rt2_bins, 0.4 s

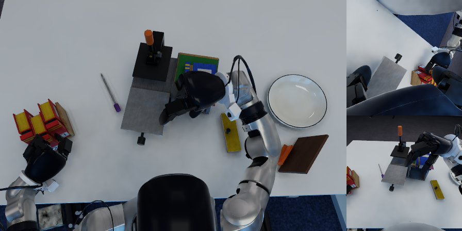R 228 -16 229, -36 54 -76, -38 66 64, 91, tips -19 28 129, -22 133 127, -49 43 59. L 225 343 81, 81 39 -45, 44 -90 1, 49, tips 10 52 128, 11 111 135, 46 40 57. Camera 1 0 849, 36 -1 -93, -2 -100 0

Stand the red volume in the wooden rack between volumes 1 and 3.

0 149 114 124 102 95 93 0 128 128 128 128 128 128 128 128 128 119 123 109 129 126 128 232 125 138 127 126 119 126 128 128 128
